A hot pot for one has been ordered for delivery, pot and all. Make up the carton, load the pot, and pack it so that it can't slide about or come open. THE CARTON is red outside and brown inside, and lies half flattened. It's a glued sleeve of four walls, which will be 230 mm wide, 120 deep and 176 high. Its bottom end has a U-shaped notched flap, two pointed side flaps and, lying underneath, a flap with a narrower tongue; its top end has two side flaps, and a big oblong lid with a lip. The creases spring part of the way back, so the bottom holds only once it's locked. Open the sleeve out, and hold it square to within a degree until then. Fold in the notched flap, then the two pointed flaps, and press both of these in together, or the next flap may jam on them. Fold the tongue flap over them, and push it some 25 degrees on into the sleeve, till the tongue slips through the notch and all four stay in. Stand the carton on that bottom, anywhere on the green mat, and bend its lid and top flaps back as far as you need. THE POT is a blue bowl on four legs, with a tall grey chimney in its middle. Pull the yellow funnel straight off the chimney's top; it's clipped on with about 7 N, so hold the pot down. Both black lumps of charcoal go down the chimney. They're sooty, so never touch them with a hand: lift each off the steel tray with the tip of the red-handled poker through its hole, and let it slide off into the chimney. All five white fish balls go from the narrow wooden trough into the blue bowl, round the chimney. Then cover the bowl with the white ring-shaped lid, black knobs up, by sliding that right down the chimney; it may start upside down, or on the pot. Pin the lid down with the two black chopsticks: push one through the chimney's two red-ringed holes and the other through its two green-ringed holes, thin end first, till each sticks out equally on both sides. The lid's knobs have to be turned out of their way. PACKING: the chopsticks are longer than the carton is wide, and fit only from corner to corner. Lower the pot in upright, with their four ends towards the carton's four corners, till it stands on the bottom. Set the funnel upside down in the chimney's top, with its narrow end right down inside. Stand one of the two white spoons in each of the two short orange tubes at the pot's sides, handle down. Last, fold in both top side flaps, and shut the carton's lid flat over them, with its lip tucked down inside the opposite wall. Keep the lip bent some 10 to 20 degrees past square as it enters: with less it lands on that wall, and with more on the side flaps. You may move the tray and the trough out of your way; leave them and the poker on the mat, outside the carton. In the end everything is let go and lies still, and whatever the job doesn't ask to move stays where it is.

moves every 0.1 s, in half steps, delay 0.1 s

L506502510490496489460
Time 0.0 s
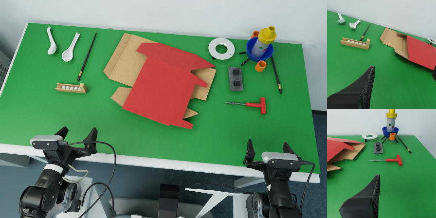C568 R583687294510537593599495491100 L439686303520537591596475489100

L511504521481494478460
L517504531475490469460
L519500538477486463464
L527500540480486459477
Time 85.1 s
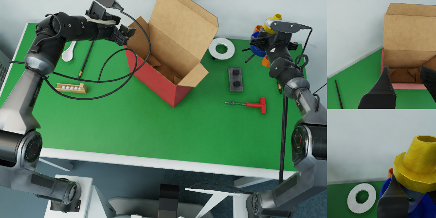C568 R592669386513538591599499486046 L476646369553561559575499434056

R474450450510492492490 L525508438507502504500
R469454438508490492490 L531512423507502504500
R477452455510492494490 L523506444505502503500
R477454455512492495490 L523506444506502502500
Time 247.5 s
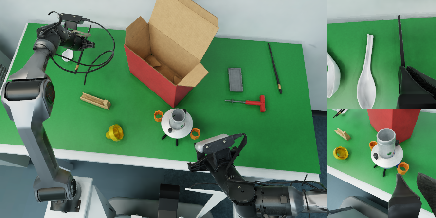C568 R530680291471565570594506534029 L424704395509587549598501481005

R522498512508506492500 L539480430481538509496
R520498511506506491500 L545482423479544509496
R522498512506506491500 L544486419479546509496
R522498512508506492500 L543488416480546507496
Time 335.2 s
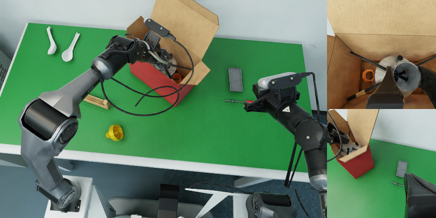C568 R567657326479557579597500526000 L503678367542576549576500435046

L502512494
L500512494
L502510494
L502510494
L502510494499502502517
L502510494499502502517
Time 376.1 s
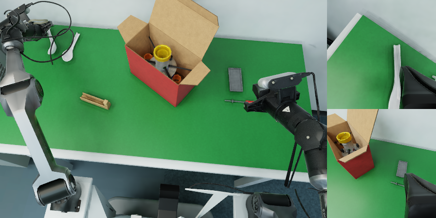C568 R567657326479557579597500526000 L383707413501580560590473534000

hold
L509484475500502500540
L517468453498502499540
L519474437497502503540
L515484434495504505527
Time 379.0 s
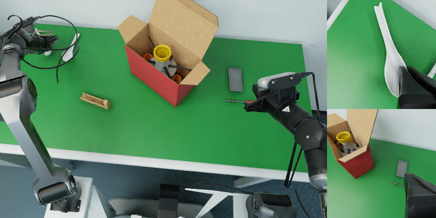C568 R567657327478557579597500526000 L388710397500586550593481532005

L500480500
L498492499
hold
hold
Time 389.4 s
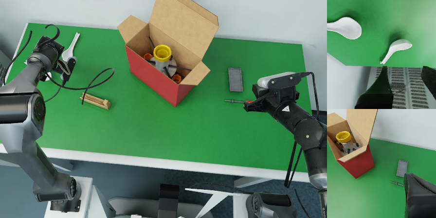C568 R567657327478558579597500526000 L392696365448581526467509406060

L493490504497518505500
L493490504501508502500
L493490504
L495492505
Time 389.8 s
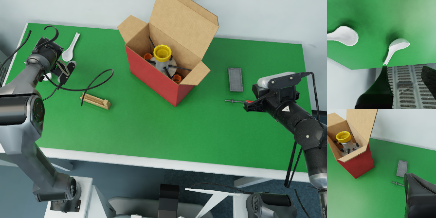C568 R567657327478558579597500526000 L392696365449581528458504410060

L495492505
L495492505
L495492505
L495492505
L495492503
L495492503
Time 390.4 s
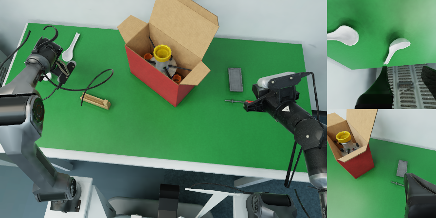C568 R567657327478558579597500526000 L392695365449581529457505410060

L498494501
L498496499
L498496499
L498498499
L498498499
hold
hold
L498498501
L498498501
hold
L498498499
L498498499
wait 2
L495522503499500504500
L495546505498500506500
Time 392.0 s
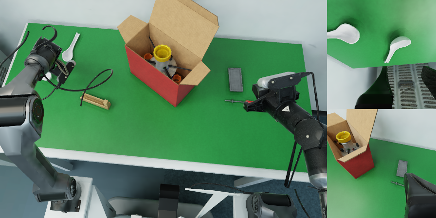C568 R567657327478558579597500526000 L391695365449581530456505410060

L494566507496500507500
L495578505497498505500
L497580505497498505500
L500578508497500505500
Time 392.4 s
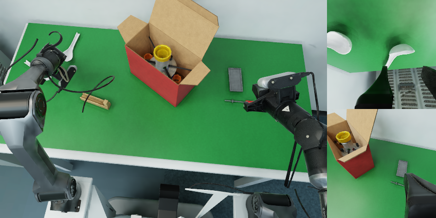C568 R567657327478558579597500526000 L389704366446579528456502410060

L502558507
L505538505
L506520502
L506514502
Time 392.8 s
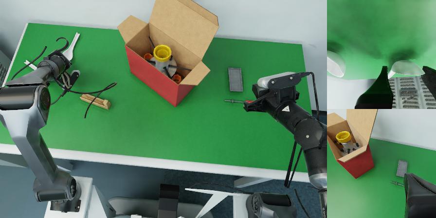C568 R567657327478558579597500526000 L389711367444578528456501410060

L506512500498500501460
L506512500498500501460
L506510500498500499460
L505510497498498499462
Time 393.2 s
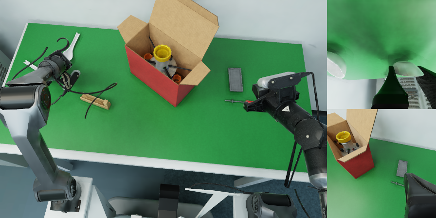C568 R567657327478558579597500526000 L389712367444578529456501410040

L505510497498498499462
L505510497498498499462
L505482497
L505454497
L505430497
L504412499
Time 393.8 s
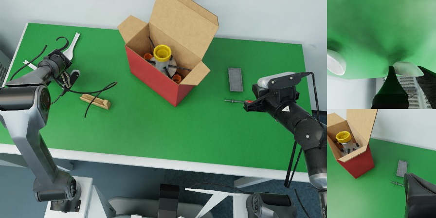C568 R567657327478558579597500526000 L389709367444578528456500410040

L504438499
L504466499
L504488499
L504494501
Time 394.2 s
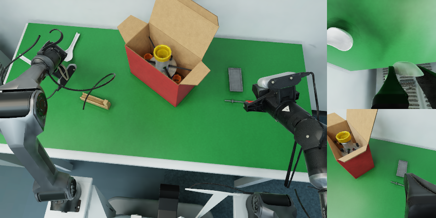C568 R567657327478558579597500526000 L389700367444578528456500410040

L504492501
L504492501
L504494501
L504492501
L504494501
L504492501
L504492501
L504494501
L504494501
L504492501
L504492501
L504494501
L504494501
L504492501
L504492501
L504494501
L504494501
L504492501
L504492501
L504494501
L504494501
L530478498507492489490
L556464492511486480490
L562460492514484477490
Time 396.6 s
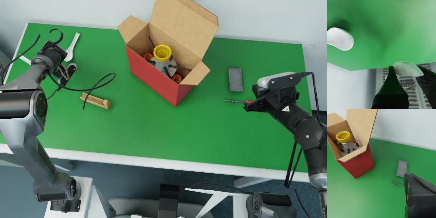C568 R567657327478558579597500526000 L390699366445579528457502410040

L571458490515482473490
L575456489516480471490
L569460489513482474490
L571458490513482473490
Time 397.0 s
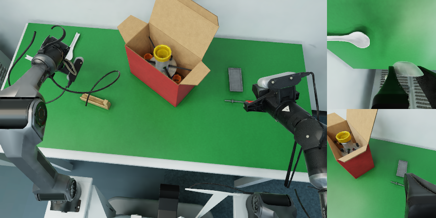C568 R567657327478558579597500526000 L401693365453583530466514407040

L575456489516480469490
L569458489513482473490
L573458490514482471490
L577456489515482469490
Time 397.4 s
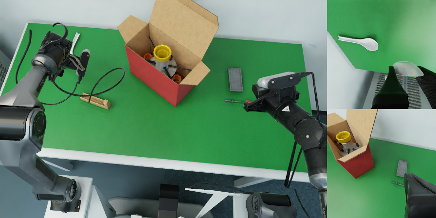C568 R567657327478558579597500526000 L411687363462587532477525406040

L571458490514482471490
L582450489513480466490
L590444487515478460490
L604438484516478457490
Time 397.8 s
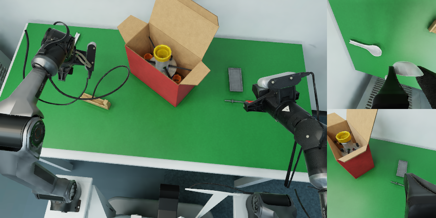C568 R567657327478558579597500526000 L422681361473590535490534406040

L608436483516476455490
L609434486517478453490
L607432485515478452490
L607432485513478452490
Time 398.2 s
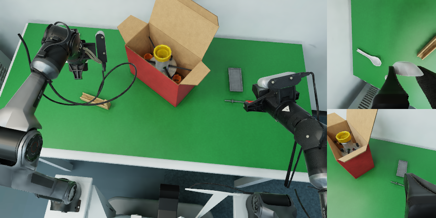C568 R567657327478558579597500526000 L438671358489591540510542410040

L608430483511478449490
L608430483509478449490
L607430485509480449490
L605430485509480449490
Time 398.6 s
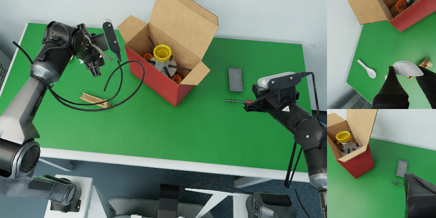C568 R567657327478558579597500526000 L452663356504589545528543414040

L605428485508482448490
L607426487508482448490
L608426489508482446490
L604430490508482448490
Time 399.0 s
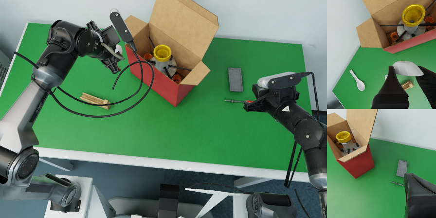C568 R567657327478558579597500526000 L470653353522584550549535420040

L597436493505484450490
L576446495504488460490
L578450496503488459490
L585454493502488455490
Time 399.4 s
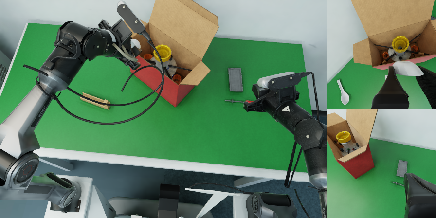C568 R567657327478558579597500526000 L483646352535576554562524425040

L571462496502490461490
L578470496498490460490
L584478495497488456490
L569486498497492464490
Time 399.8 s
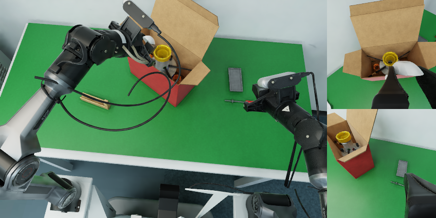C568 R567657327478558579597500526000 L494641351546568557570512429040

L573500499493492463490
L579510498489490462490
L569510498490490466490
L558532507487494480490
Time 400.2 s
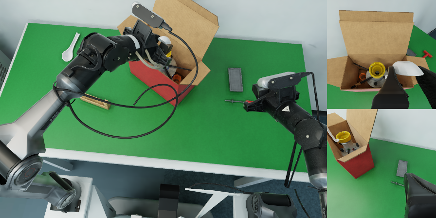C568 R567657327478558579597500526000 L505642350554561558574497433040

L547550519486496492490
L535540516488498497490
L533538517488498499490
L528532518489498501490
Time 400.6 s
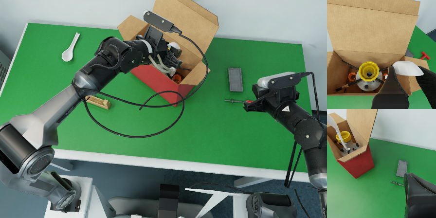C568 R567657327478558579597500526000 L511651352554565554576491435040

L526532517491500502490
L522534512491500504490
L520528511493500504490
L518520509493500502490
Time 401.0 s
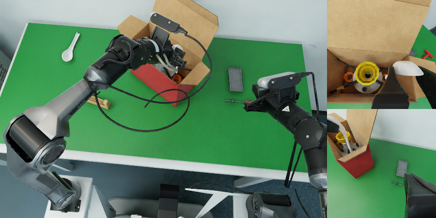C568 R567657327478558579597500526000 L513657355552569551577489437040

L516514508
L514510508496500501490
L513508507
L513508507496500501490
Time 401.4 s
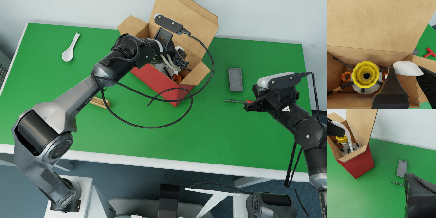C568 R567657327478558579597500526000 L515661356550572548577489437039

L511504505
L511504505
L509502504
L509500504
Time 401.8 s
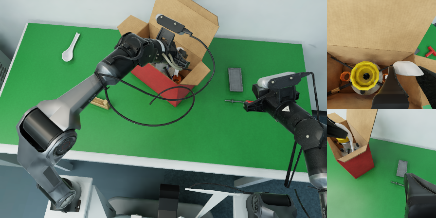C568 R567657327478558579597500526000 L515663357549573547577489437039

L508496502
L508494502
L508494502
L508494502
L508494502
L508494502
L508494502
L508494502
L508494502
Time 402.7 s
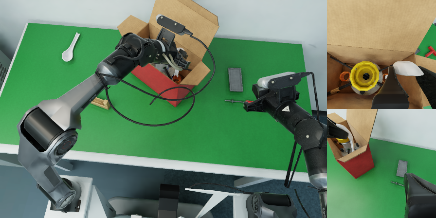C568 R567657327478558579597500526000 L516664357549573547577489437039

L506494502
L504496501
L502496501
hold
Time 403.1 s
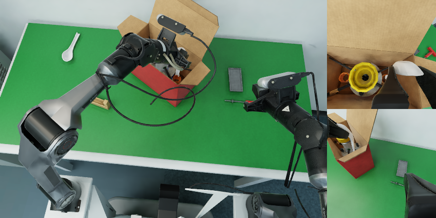C568 R567657327478558579597500526000 L516663357550573547577488437039

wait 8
L502500501
L502502499
L505502497
L505504497
L501514496
L499522498
